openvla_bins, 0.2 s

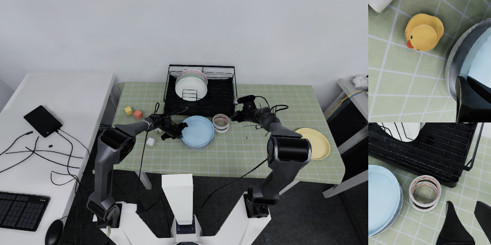R 273 -44 1004, -18 -10 98, 95 -27 15, 35. L -19 68 1062, 41 36 84, 85 -49 -20, 4. Camera 978, -3 -55 -83

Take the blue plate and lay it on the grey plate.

133 129 129 128 130 132 93 128 130 131 128 129 129 0
